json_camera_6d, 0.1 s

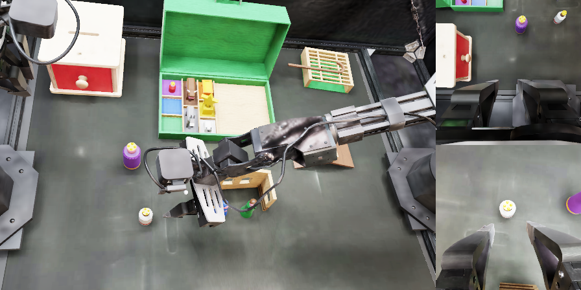R -93 103 657, -73 46 50, -27 -87 42, 38. L -287 -94 556, 19 41 89, 9 90 -44, 25. Camera 700, 19 -47 -86
{"right": {"position": [-0.093, 0.103, 0.657], "rotation": [-0.628, -0.173, -0.759, -0.265, -0.869, 0.418], "gripper": 0.038}, "left": {"position": [-0.287, -0.094, 0.556], "rotation": [0.977, -0.164, -0.134, 0.091, 0.895, -0.436], "gripper": 0.025}}

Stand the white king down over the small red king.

{"right": {"position": [-0.092, 0.103, 0.657], "rotation": [-0.628, -0.172, -0.759, -0.266, -0.869, 0.417], "gripper": 0.038}, "left": {"position": [-0.287, -0.089, 0.560], "rotation": [0.978, -0.170, -0.122, 0.096, 0.883, -0.460], "gripper": 0.024}}
